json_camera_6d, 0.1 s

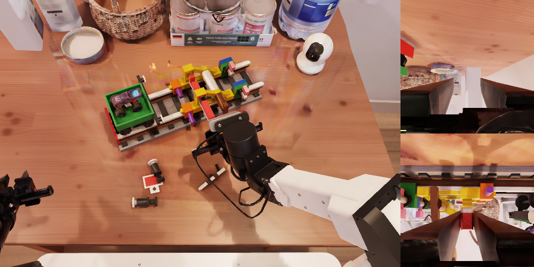R 34 -21 787, -35 -49 80, -92 35 -19, 14. L -367 89 651, -20 -45 87, -97 19 -13, 34. Camera 784, 3 -44 -90
{"right": {"position": [0.034, -0.021, 0.787], "rotation": [0.184, 0.800, 0.571, -0.919, 0.346, -0.188], "gripper": 0.014}, "left": {"position": [-0.367, 0.089, 0.651], "rotation": [0.110, 0.872, 0.478, -0.973, 0.193, -0.129], "gripper": 0.034}}

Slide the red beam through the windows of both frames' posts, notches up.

{"right": {"position": [0.031, -0.028, 0.789], "rotation": [0.185, 0.796, 0.577, -0.918, 0.349, -0.187], "gripper": 0.000}, "left": {"position": [-0.367, 0.089, 0.651], "rotation": [0.112, 0.871, 0.478, -0.973, 0.195, -0.128], "gripper": 0.034}}
